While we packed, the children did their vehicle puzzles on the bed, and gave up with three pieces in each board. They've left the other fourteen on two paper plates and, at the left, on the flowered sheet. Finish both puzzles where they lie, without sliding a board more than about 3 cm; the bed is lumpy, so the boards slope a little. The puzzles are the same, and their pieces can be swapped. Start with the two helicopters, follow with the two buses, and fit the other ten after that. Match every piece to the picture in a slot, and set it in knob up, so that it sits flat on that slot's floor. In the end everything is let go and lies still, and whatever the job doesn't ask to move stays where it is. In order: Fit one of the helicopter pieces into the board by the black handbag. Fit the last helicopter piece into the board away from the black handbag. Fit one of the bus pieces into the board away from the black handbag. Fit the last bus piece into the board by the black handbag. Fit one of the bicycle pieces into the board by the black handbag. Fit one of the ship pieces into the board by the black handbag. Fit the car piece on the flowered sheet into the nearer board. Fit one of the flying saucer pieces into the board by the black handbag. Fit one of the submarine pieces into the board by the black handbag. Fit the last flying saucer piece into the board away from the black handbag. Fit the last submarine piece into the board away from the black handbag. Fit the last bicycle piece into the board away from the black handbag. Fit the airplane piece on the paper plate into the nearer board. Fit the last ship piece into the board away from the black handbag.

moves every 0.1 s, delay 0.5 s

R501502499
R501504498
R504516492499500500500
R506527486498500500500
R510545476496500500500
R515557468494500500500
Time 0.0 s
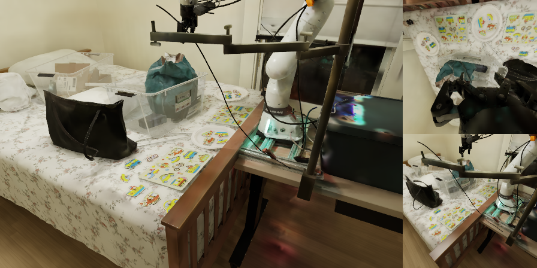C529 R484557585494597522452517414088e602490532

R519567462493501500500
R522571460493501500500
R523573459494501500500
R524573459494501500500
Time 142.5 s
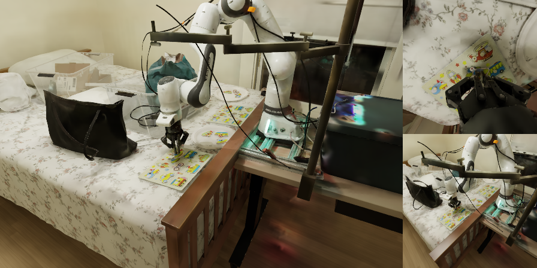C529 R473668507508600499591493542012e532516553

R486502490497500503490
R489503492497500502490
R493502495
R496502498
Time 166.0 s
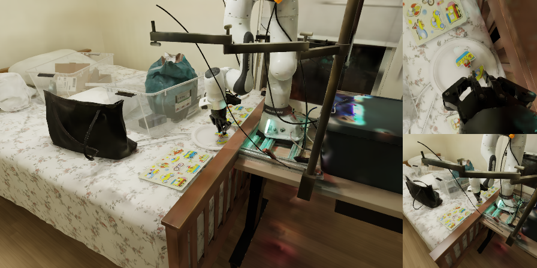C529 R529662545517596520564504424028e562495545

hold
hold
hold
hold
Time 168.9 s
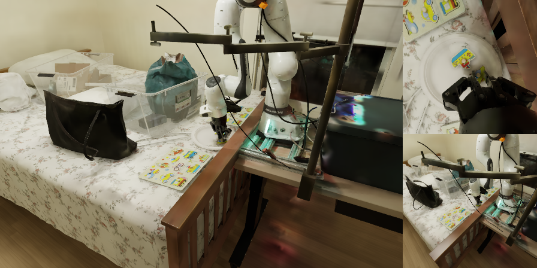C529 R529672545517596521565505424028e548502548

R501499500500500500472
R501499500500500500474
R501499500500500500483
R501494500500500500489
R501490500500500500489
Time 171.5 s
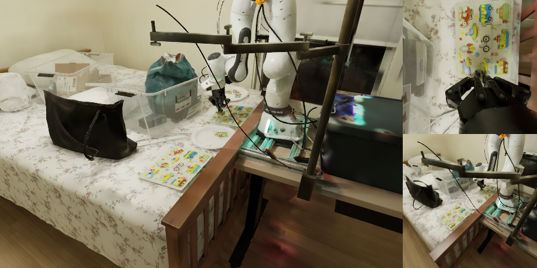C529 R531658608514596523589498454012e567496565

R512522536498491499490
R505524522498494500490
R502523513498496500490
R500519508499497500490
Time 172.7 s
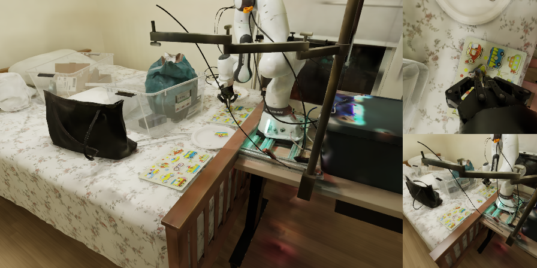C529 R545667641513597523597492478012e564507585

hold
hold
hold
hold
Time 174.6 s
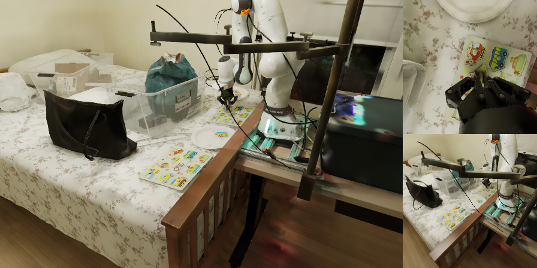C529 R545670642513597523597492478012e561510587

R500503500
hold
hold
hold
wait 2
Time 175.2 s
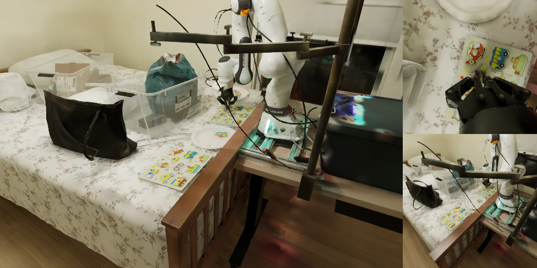C529 R545671642513597523597492478012e561510587

R500501500
hold
hold
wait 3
R500500500500499500517
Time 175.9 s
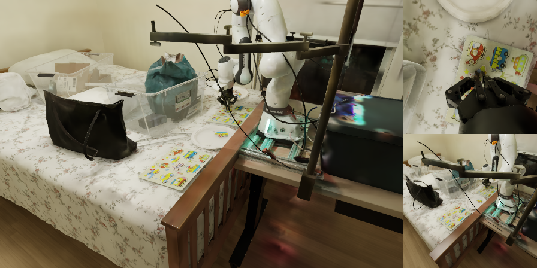C529 R545671642513597523597492478012e560510587

R500500500500499500517
R500496500500499500517
R500492500500500500509
R501482501
R503473502500502500500
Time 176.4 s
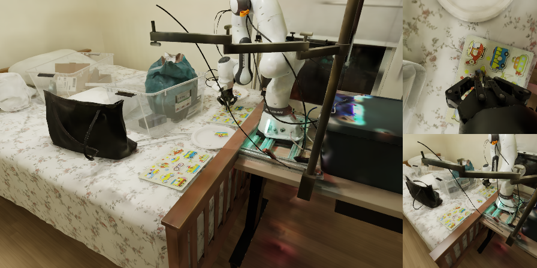C529 R545672642513597523597492478012e560511588

R510466509499507501500
R519463513498513500500
R529469525496522501500
R535476535495529502500
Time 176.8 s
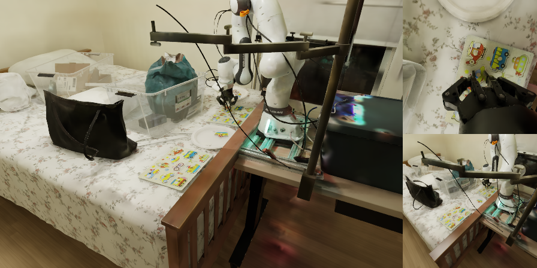C529 R545671642512596523597492479029e561510587

R534485548494536504500
R530492560494540505500
R519497568495543507500
R509503573495544508500
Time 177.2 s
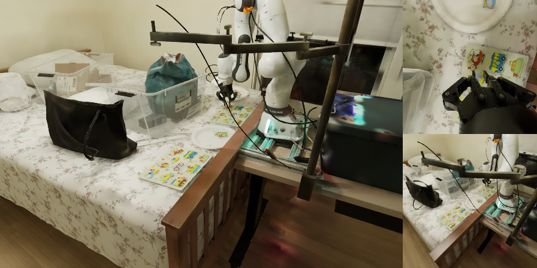C529 R545665648512597523595495470029e566507586

R499507574495545508500
R492510576495546509500
R486511577496546509500
R484511578497547510500
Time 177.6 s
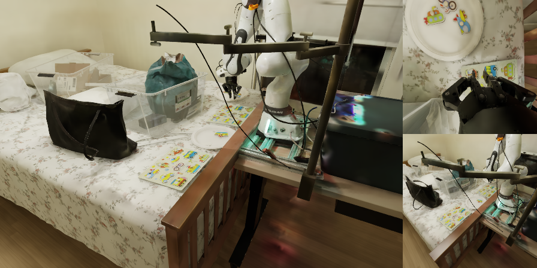C529 R555659664515598516577499436029e573507589

R484511577498546510500
R486511576499545510500
R490510568499540509500
R493510560499535508500
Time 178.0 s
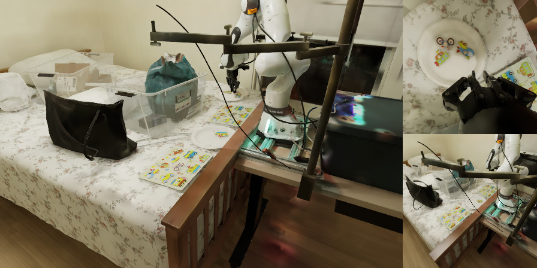C529 R557658687512599509540504409029e575515599

R494509544498526506500
R495508531498519505500
R495507517497511504500
R495505507496506504500
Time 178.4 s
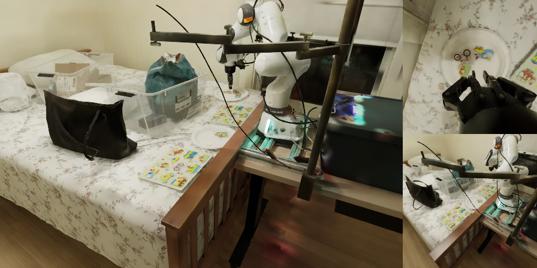C529 R554659710508599508495508400029e573528609

R496503501496503504500
R497501498495502504500
R497500496495502504500
R498500495495502504500
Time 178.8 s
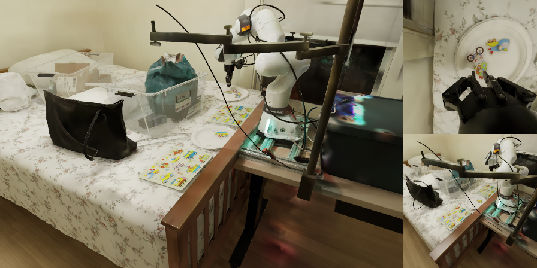C529 R554661724507599509469511406029e572540615

R498500496496501503500
R499501497498500502500
R498501498
R498501498
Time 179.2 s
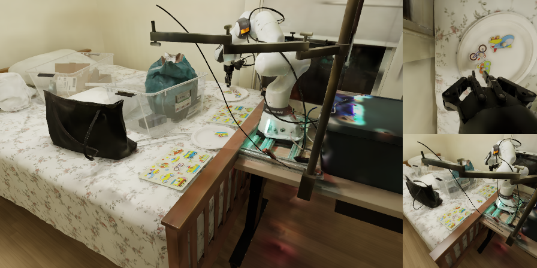C529 R553662726506599509466511407029e572543616

R498500499
hold
hold
hold
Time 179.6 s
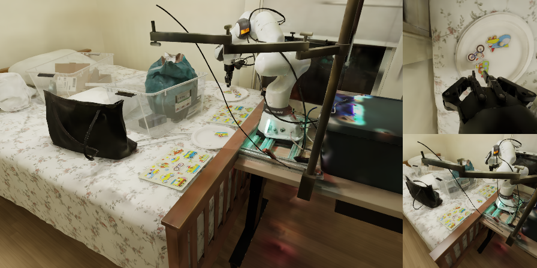C529 R553661725504600506463507407029e572543616

hold
R500503498
R500506495500501499500
R500511492500502499500
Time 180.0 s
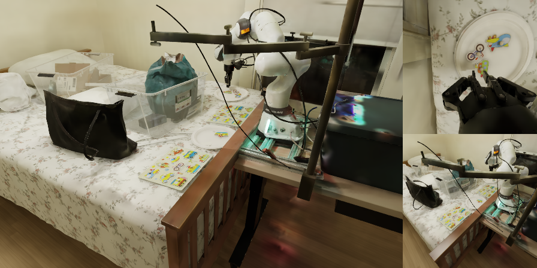C529 R553662725504600506464507407029e572544616

R500515489500504498500
R500517489500504498500
R499516491501504498500
R499514495501503499500
R499511497502502499500
R499508499503502499500
R499506500503502499500
R498504500503502499500
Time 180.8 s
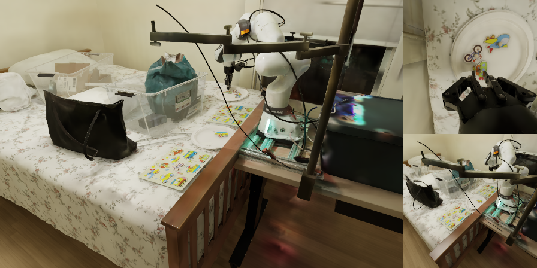C529 R553665723504600503463505407029e572545617

R498503500503502499500
R498502501503502499500
R499502501503502499500
R499502500503502499500
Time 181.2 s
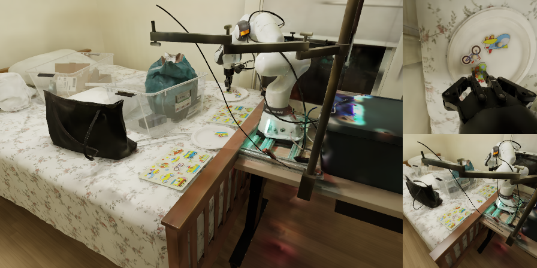C529 R553668722504600503463504407029e572546617

R499502499
R501501498
R502500498
R503498499
R503497499
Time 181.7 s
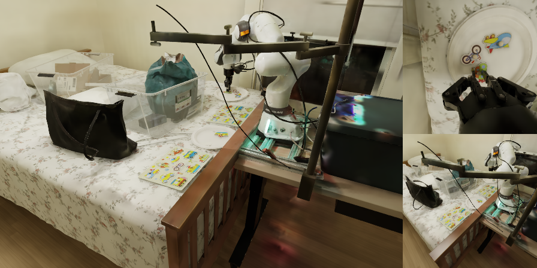C529 R552669722504600504462505408029e571547617

R502497499
R502497499
R501497499
R500497499
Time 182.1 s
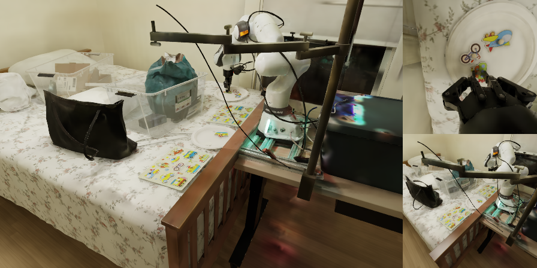C529 R552670722505600505461507408029e571547617

R500498499
hold
hold
hold
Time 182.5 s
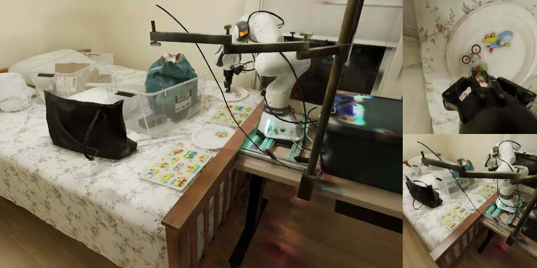C529 R552670722505600505461507408029e571546617

hold
R500500499499500500472
R500499499499500500472
R500499499499500500474
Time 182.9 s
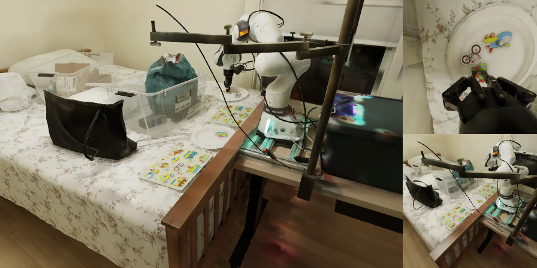C529 R552669722505600506461507408029e571546617

R500499499499500500483
R500496499499500500488
R500493499499500500488
R500486499500500500488
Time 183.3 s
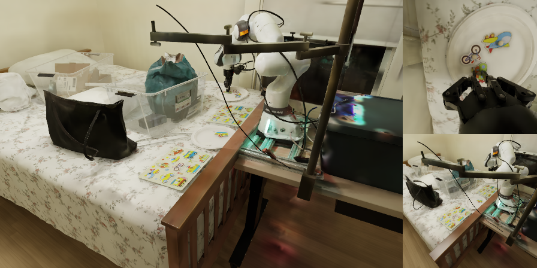C529 R552669722505600506461507408022e571546617

R500480499
R502477491499496500490
R504477483498493500490
R510483466497483501490
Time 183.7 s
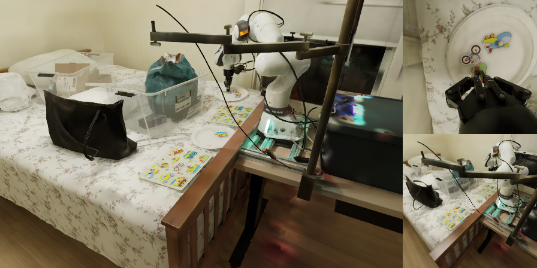C529 R553669722505600505461507408012e571545617

R514488451497476502490
R521493433496466502490
R526495420497460503490
R529495409497455503490
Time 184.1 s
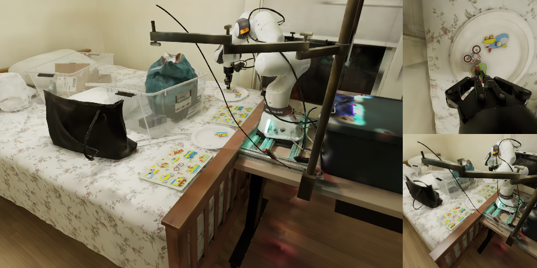C529 R553664722506600506462508408012e571542615

R530494403497452503490
R530492401497451502490
R530490402497451502490
R529490405497451502490
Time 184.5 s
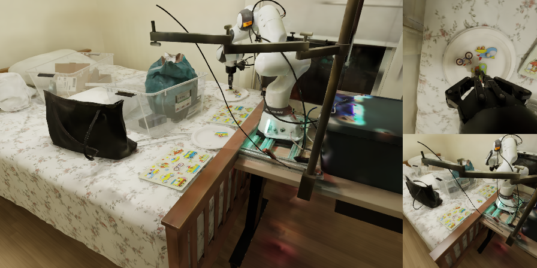C529 R557662710505600503486503401012e575531611

R529490408498451501490
R526493419499456501490
R523495428500460501490
R517499447501469501490
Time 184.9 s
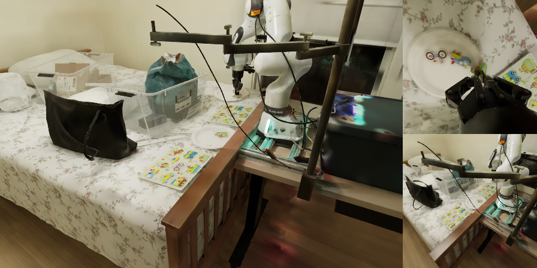C529 R565663683504600498533497406012e583516602

R512502463502476501490
R507503482502485502490
R505505496503492502490
R504504506503496502490
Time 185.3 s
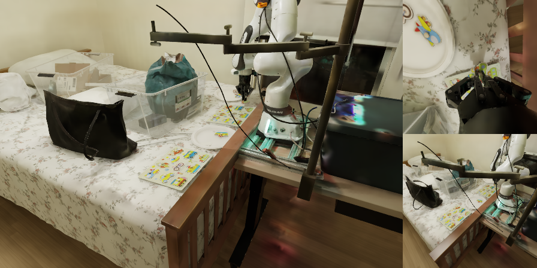C529 R574663655506600495573492432012e589506592

R503503510503498502490
R502503511503498502490
R501503512503499502490
R501503511503499502490
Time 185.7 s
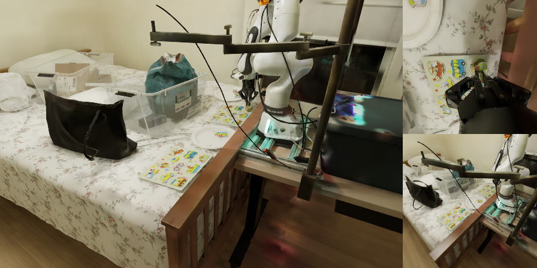C529 R577664641507600494587491451012e590502587

R501503511503499502490
R500503511502499501490
R500503511
R500503510
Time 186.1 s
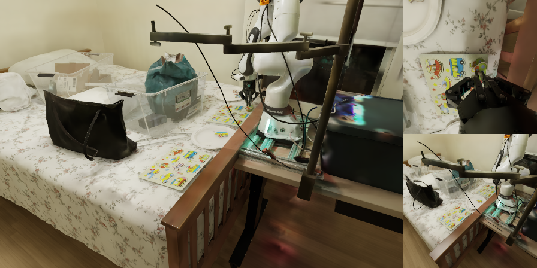C529 R578665640507600495588491453012e590502587

R500503509
R499502507
R499502505
R499501503
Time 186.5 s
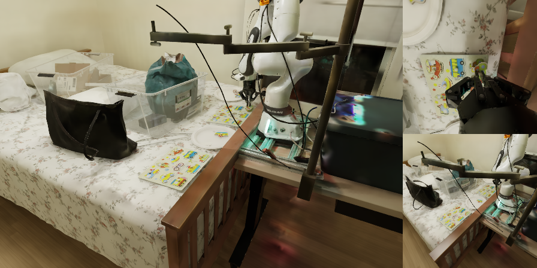C529 R578665641507600496588492453012e590502587

hold
hold
hold
hold
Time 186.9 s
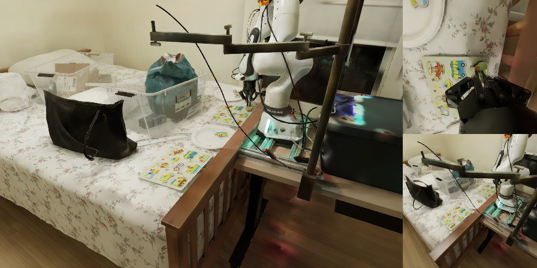C529 R578665642506600497588493454012e591503588

hold
hold
hold
hold
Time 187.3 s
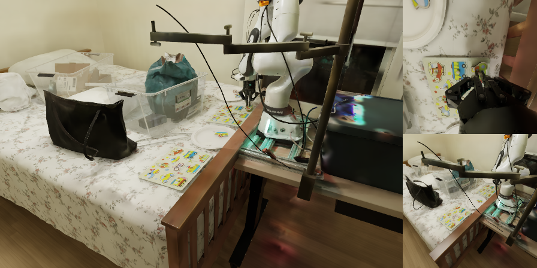C529 R578666643506600497588493454012e590504588

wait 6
R500501498
R500504498
R501507497
R500510497
R500510497
R498510498
R498508500
R497506502
R497505503
R497505503
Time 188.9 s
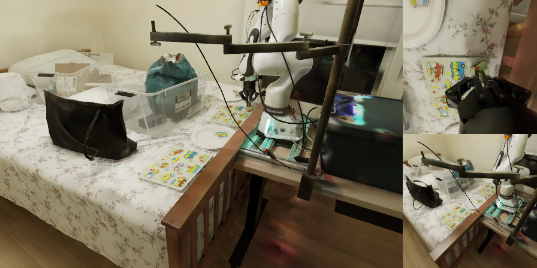C529 R579666643507600497589492454012e590504589

R497505503
R497506502
R498506502
R499504502
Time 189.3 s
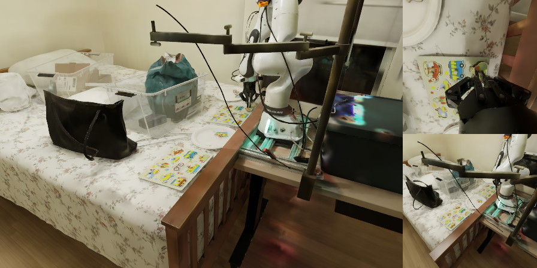C529 R579667642508600496589491455012e590504590

R499502502
R500501503
R500500502
R500500502
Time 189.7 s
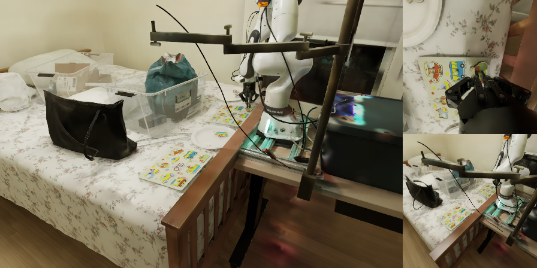C529 R578668642507600497588493454012e590505590

R500501501
R500502500
R500502500
hold
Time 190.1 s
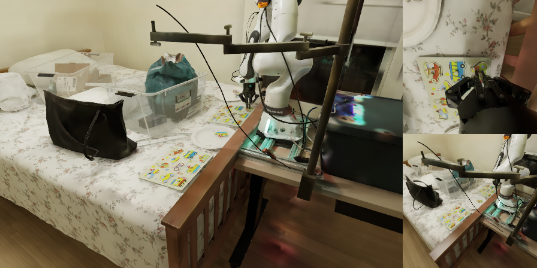C529 R578669642506600497588493454012e590506591

hold
hold
hold
hold
R500500500500500500516
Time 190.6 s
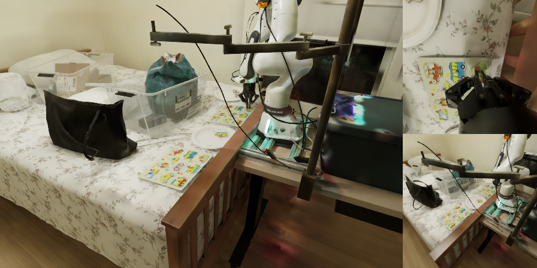C529 R578669642506600497588493454012e590506591

R500499500500500500516
R500496500500500500516
R500492500500500500509
R500482501
R499473503
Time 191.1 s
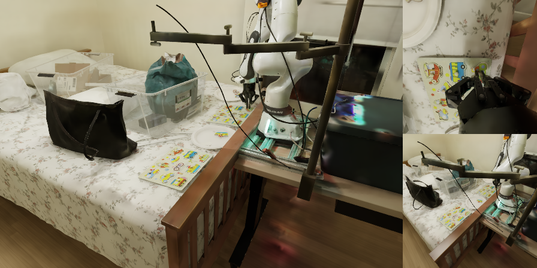C529 R578670642506600497588493454012e590506592

R498467512
R498464519499502499500
R496470536499503500500
R492478549500503500500
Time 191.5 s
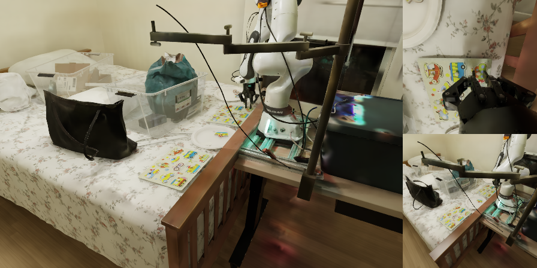C529 R578669643506600497588493454028e590506591

R487487562500503501500
R482496571499504501500
R478503578499505502500
R475507582499505502500
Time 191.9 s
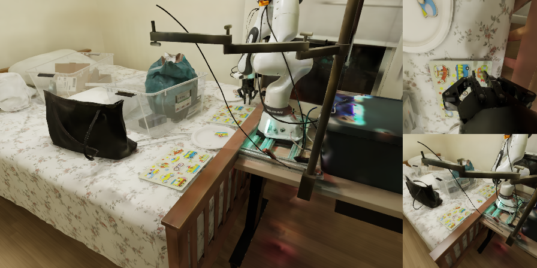C529 R576663648507600499588494452028e590503588

R475509584499506502500
R476509585499506502500
R480509585499507502500
R484509585499507502500
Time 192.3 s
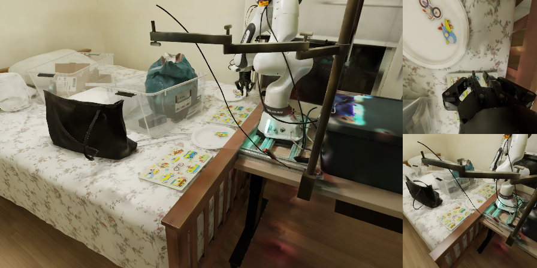C529 R574656667507600503586495449028e589505591

R490509576498506502500
R494509568498505502500
R497508550498504502500
R497507536498503503500
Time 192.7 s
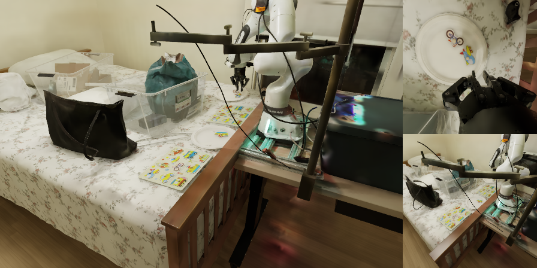C529 R568657692507600506584497446028e588516602

R496505520497502503500
R495503509497501503500
R495501503496500502500
R495499500496500502500
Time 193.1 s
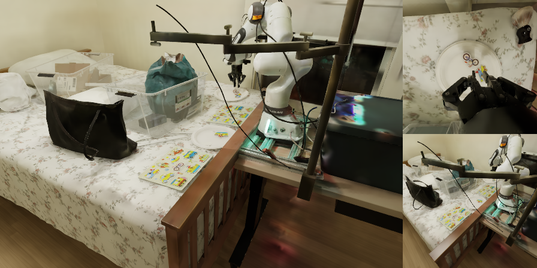C529 R567658714508599508581498441028e587528611

R495498498496500502500
R496498498497500503500
R497499498497499502500
R498500499
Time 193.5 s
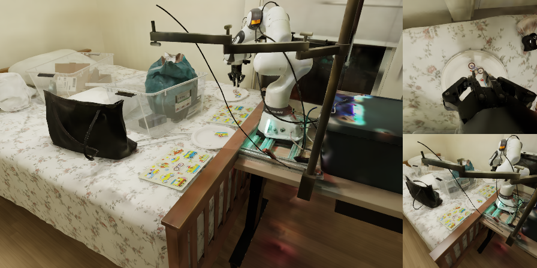C529 R567660721508599509580499439028e586535615

R499500499
hold
hold
hold
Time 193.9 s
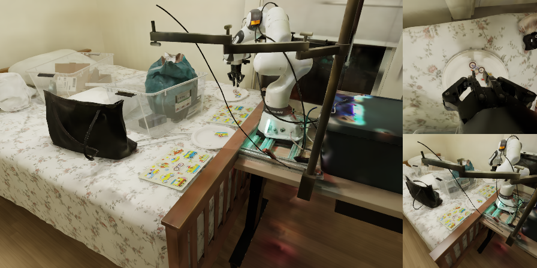C529 R566660721507600507579499439028e586536615

hold
hold
R500504500
R500508500
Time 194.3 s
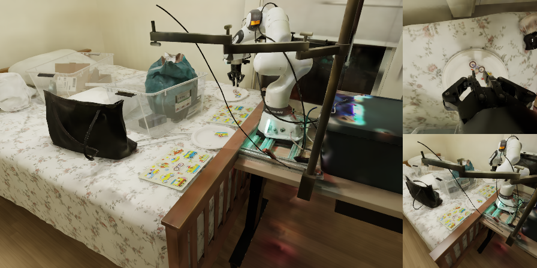C529 R566660721506600505580498440028e586536616

R500513500
R500517500
R499518501
R499518503
R500516505
R500513506
R501510507
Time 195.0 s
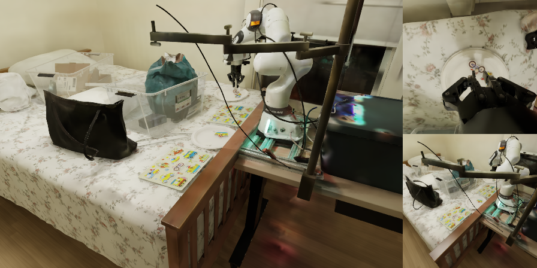C529 R566662720506600504580498440028e586537616

R501507507
R501504507
R501502506
R501501506
